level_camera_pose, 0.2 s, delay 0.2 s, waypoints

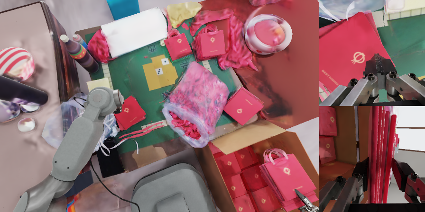R 559 649 -230, -37 40 84, -16 -92 37, 36. L -206 741 163, -4 98 18, -21 -18 96, 0. Camera 859, 0 98 20, 100 0 0
R640662192463540584484408537036 L449685291496598518479482596000

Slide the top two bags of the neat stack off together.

R640686189477553581486415551000 L449690290496598518480482596000
